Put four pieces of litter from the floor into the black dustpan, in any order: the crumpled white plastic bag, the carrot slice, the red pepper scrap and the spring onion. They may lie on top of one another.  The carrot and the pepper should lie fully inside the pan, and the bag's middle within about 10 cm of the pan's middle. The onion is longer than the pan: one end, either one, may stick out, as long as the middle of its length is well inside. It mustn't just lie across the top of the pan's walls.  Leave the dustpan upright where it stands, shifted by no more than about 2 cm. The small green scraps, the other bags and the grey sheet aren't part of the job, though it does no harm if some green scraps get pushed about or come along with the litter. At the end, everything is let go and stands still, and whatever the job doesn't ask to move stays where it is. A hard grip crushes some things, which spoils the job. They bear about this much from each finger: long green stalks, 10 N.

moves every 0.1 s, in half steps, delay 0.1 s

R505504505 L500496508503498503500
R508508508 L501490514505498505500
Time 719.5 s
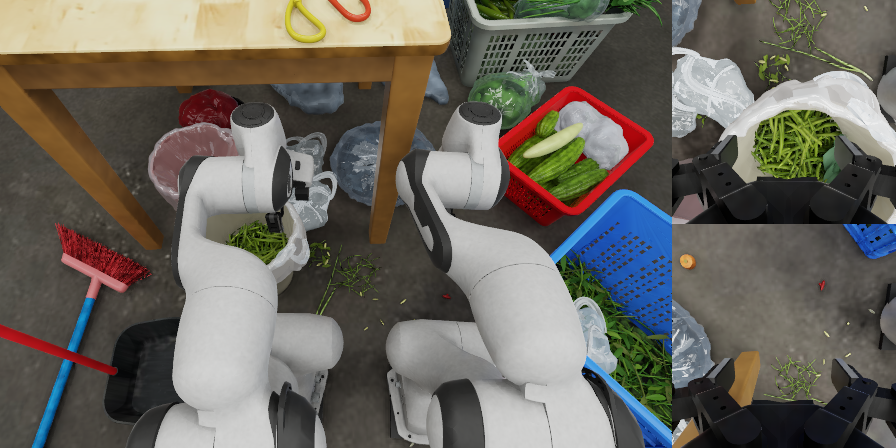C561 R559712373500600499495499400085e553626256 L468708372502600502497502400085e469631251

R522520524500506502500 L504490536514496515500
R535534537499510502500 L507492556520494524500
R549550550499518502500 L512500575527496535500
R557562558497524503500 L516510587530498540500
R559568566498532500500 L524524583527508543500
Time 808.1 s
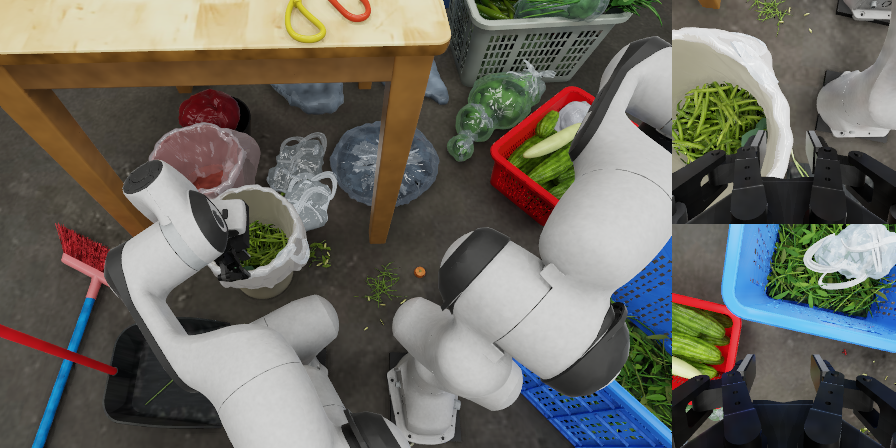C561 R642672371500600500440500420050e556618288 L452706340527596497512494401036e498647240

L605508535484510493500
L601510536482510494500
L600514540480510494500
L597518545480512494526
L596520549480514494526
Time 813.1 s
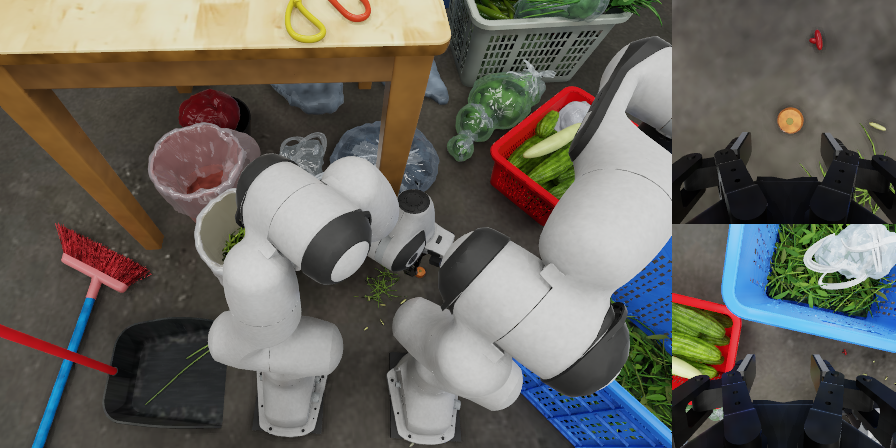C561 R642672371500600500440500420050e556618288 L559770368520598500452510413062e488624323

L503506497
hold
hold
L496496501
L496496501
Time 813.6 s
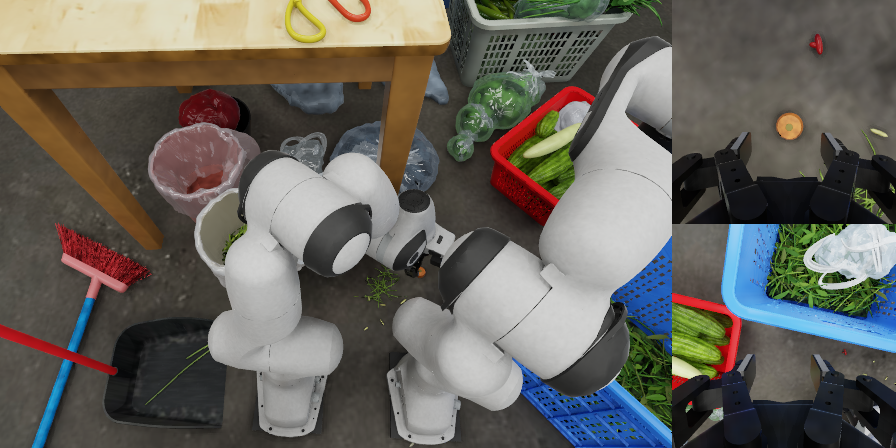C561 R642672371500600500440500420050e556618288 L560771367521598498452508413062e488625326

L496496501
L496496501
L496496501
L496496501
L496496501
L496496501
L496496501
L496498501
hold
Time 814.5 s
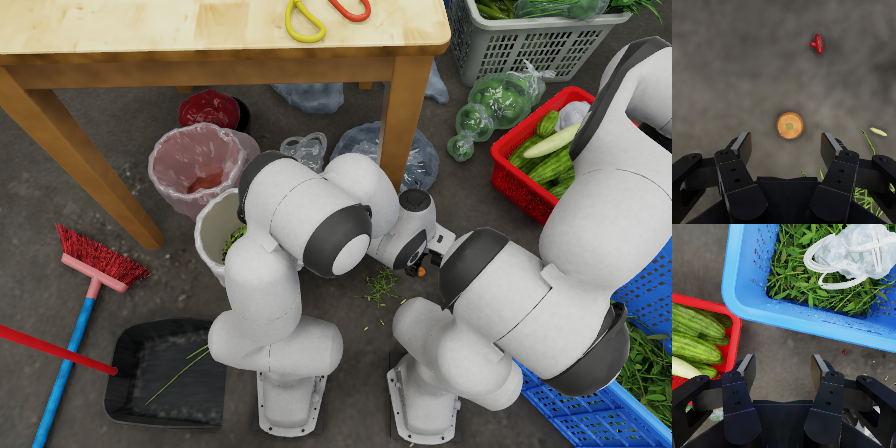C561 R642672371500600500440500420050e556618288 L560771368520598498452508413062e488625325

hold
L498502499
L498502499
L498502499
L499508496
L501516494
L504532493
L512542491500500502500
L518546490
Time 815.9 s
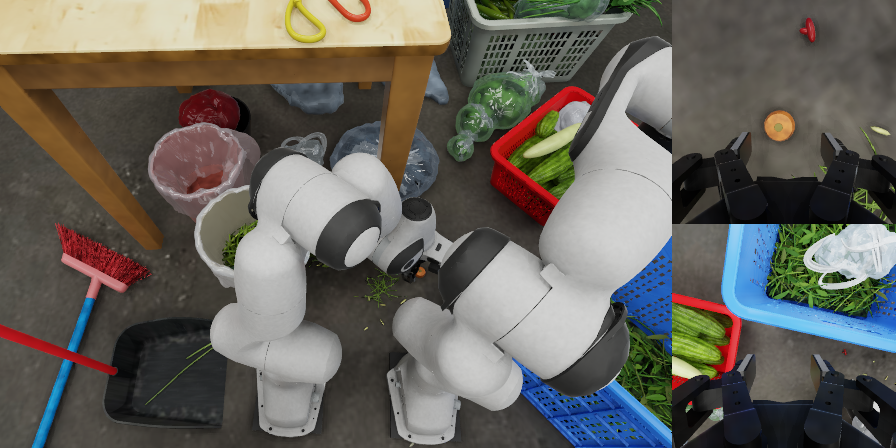C561 R642672371500600500440500420050e556618288 L558778366517599498450507414062e492627329

L528532504501496494500
L528532504501496496500
L527528502
L525522500
L523516503
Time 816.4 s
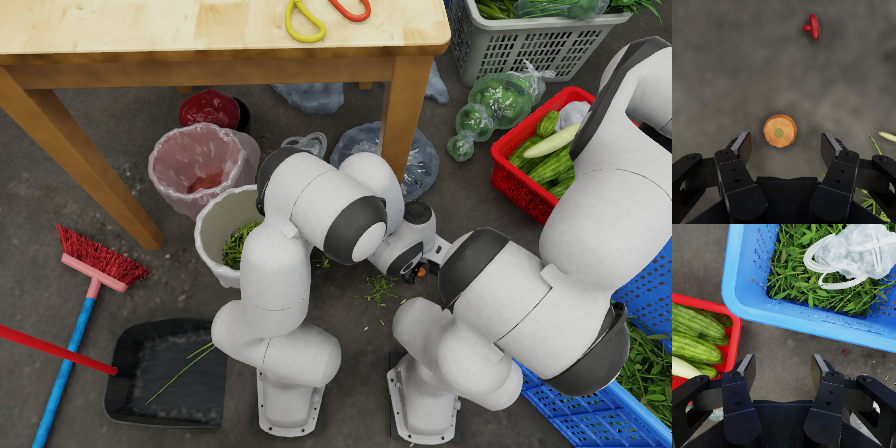C561 R642672371500600500440500420050e556618288 L559781366517599498450507414062e494629332

L521514503499496496500
L520512506499496496460
L519512504499496496460
L519512502499498496460
L513510501499498496460
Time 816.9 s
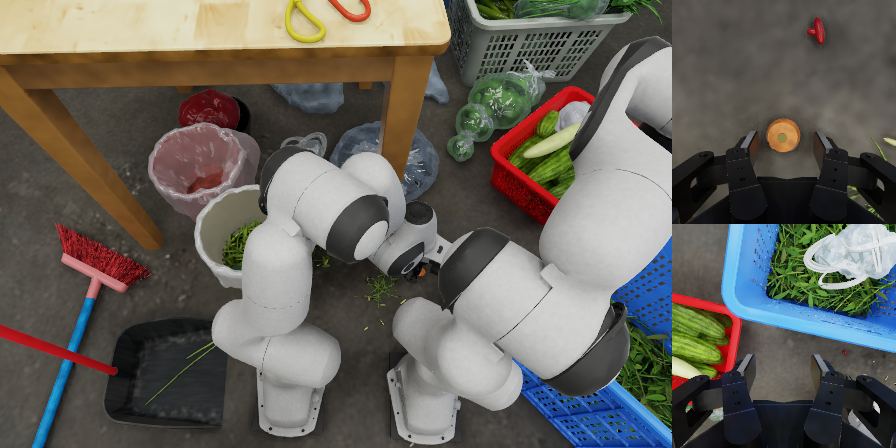C561 R642672371500600500440500420050e556618288 L561782366518598498451507413045e495630333

L508506500500500498460
L502502501500500498469
L500502500500500500470
L500502500500500500470
L500502498500500500470
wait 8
L500484498
L498466499
L485438495498498500490
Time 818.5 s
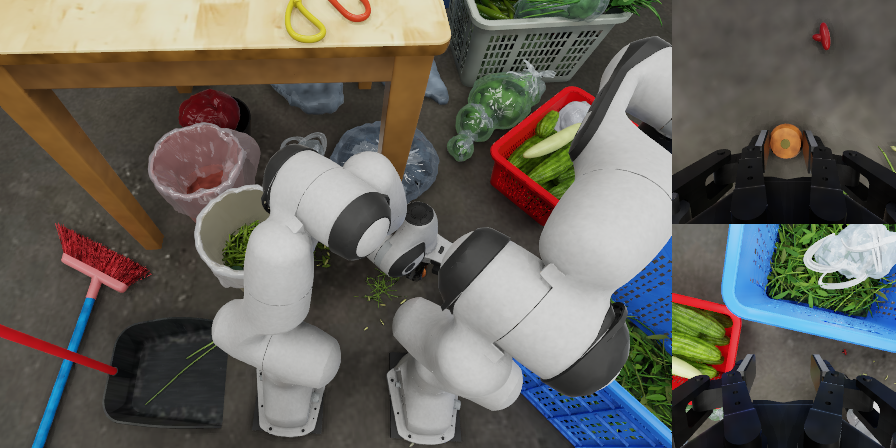C561 R642672371500600500440500420050e556618288 L562782366519598498452508413030e495631334

L468414493496498501490
L440410491496498501490
L415414489497500505490
L393430482497500507490
L383442474496500509490
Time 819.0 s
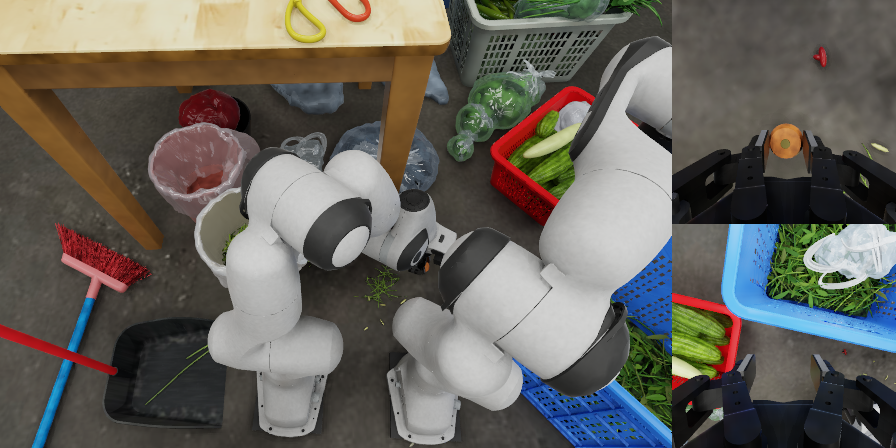C561 R642672371500600500440500420050e556618288 L561771367524597495456506410030e488625326

L378448471496498509490
L376448470496498507490
L376446470496496507490
L394454476497498507490
L396452477497496505490
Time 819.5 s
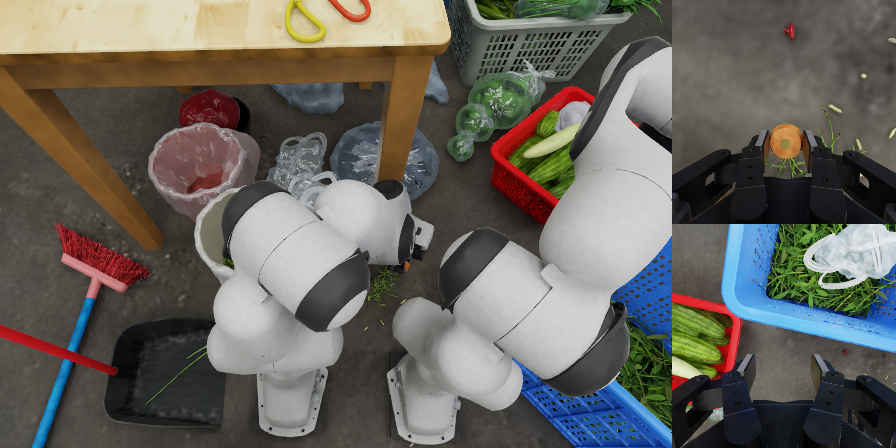C561 R642672371500600500440500420050e556618288 L545763364523597489460499408030e486620305

L397450475497496503490
L412458476496496501490
L407452473494494501490
L402446470492492502490
L392434468490486502490
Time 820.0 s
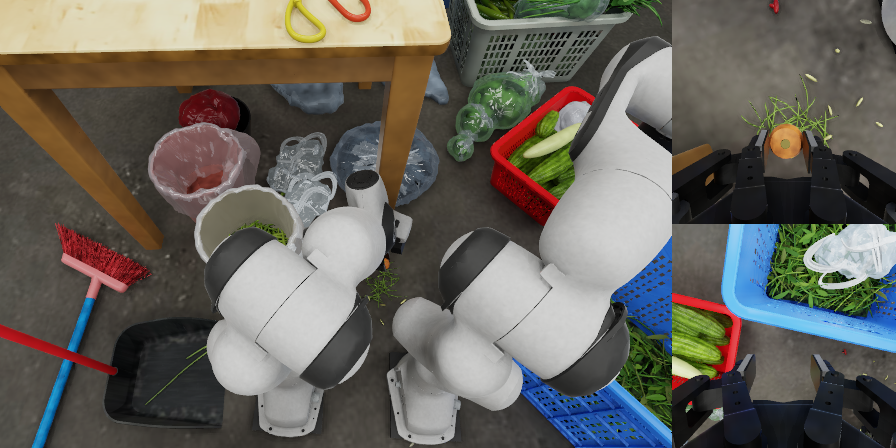C561 R642672371500600500440500420050e556618288 L531756362522596485465494407030e485620288

L382424470490484502490
L377408476489478507490
L377396476486472510490
L384380478485464514490
L393368480485458516490
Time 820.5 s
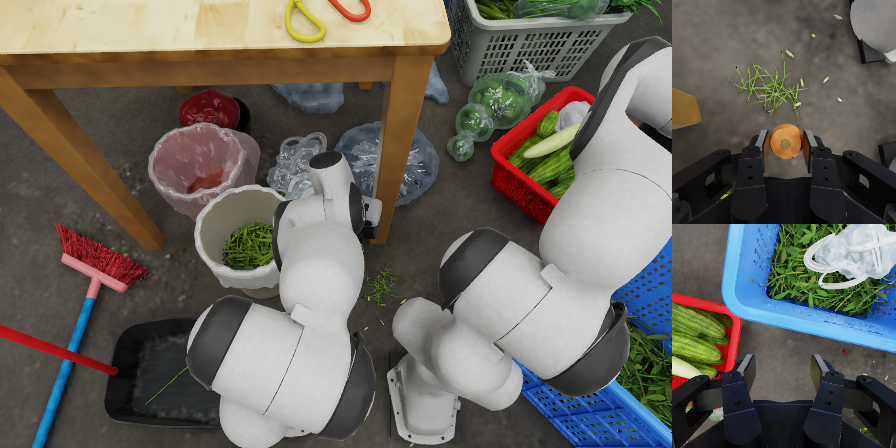C561 R642672371500600500440500420050e556618288 L512742361523595479478484404030e485623271

L400360478487456515490
L404360475489456515490
L405378465495462514490
L407398456498468511490e554562424
L413424445504476507490
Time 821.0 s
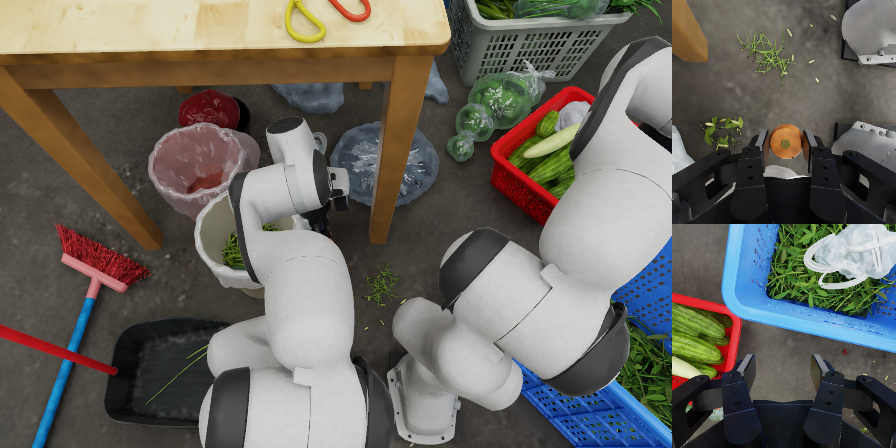C561 R642672371500600500440500420050e556618288 L492719360520595478505476403030e490630259

L418444439505482503490
L421456436509488502490
L445472443506494501490
L445482441508498498490
L442490438510502498490
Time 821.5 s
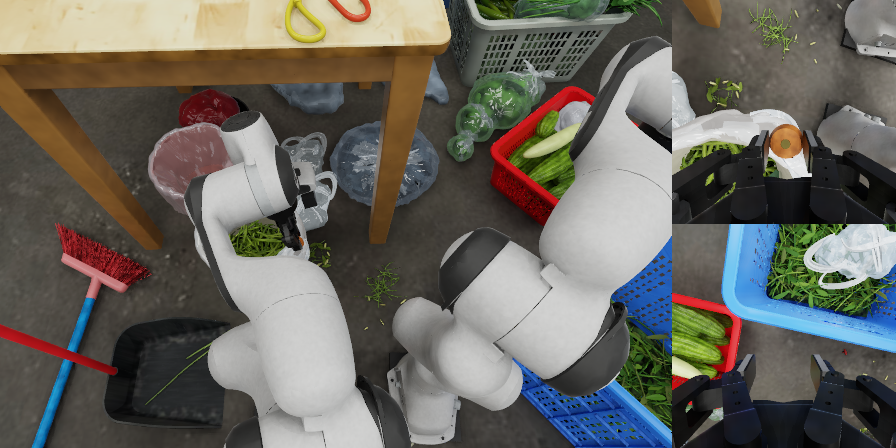C561 R642672371500600500440500420050e556618288 L476708355520597483518479404030e495636251

L429492433509502496490
L451496442509504496490
L451498442509504496490
L447500441509504496490
L435502435509504496490
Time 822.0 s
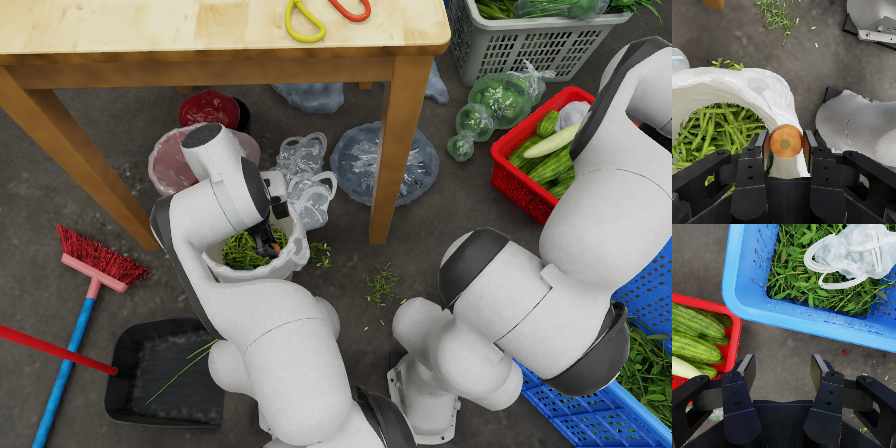C561 R642672371500600500440500420050e556618288 L463706349520597488520484403030e498640247

L429504435509502496490
L429506435509502494490
L432508438507502494490
L431512442505500495490
L430514447503500495490
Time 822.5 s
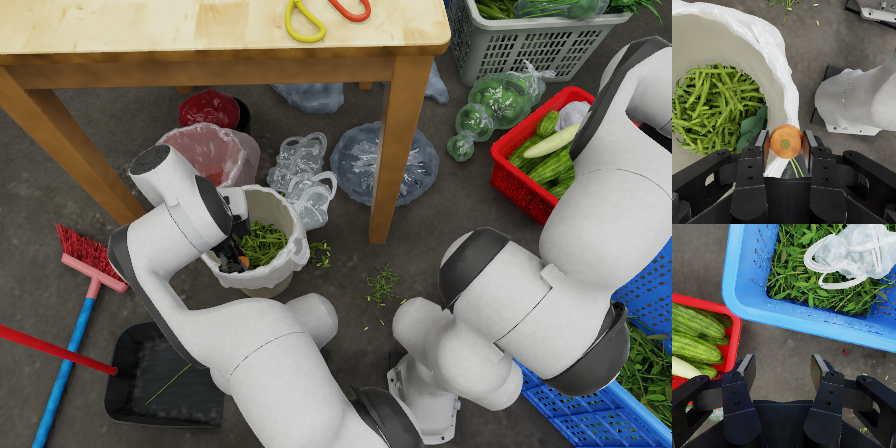C561 R642672371500600500440500420050e556618288 L448705341521597492523487404030e500642246

L428516455501498498490
L425522462500494498490
L424526467498492499490
L422528467495490497490e485462543
L425536468496486499490e483462543
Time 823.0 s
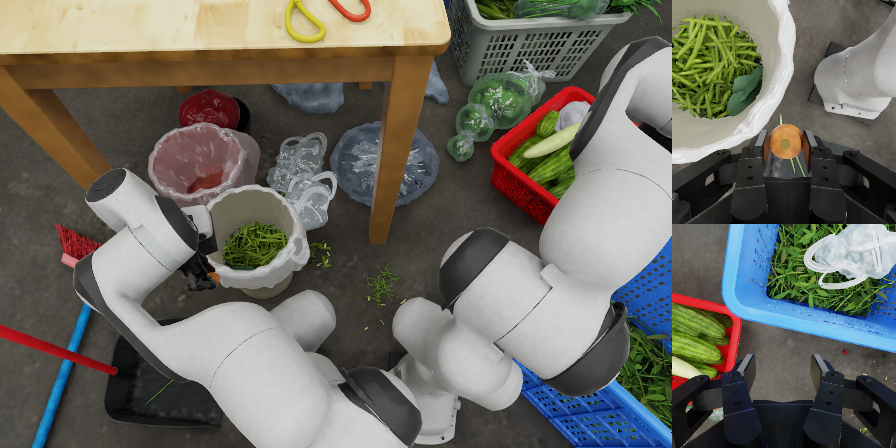C561 R642672371500600500440500420050e556618288 L432709333521598494531488406030e501639250

L429544468496484499490
L433548469496480501490
L438554465497476503490
L443560466497474505490
L449566465497472505490
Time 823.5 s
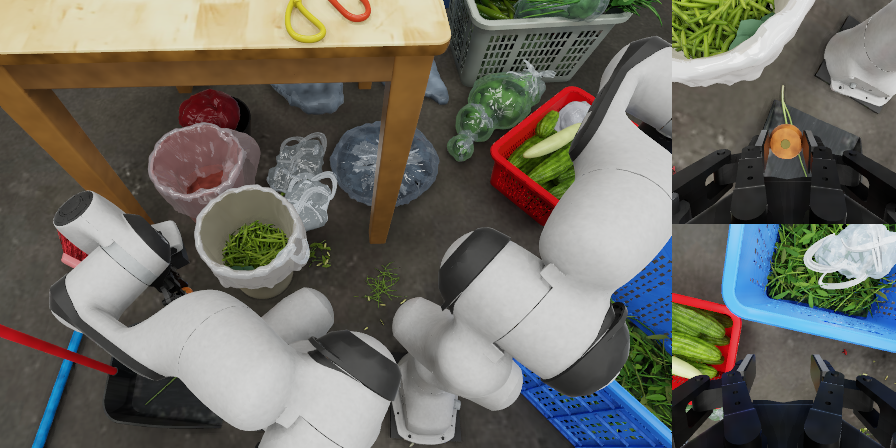C561 R642672371500600500440500420050e556618288 L416716327520598494543486411030e497632258

L457574465499472504490
L461578464499470506490
L465580463499470506490
L467582465501470506490
L469584464501470506490
